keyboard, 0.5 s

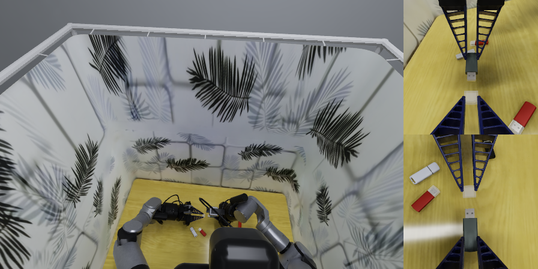R 93 1160 460, -52 83 20, 6 -20 98, 17. L 20 1173 466, 93 36 5, -3 20 -98, 17. Camera 1251, 1 73 68, 100 -2 0

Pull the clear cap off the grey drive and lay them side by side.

R> d10 f7 w28 k1 e16 j4 x17 L> a6 f5 w30 k5 q11 x17
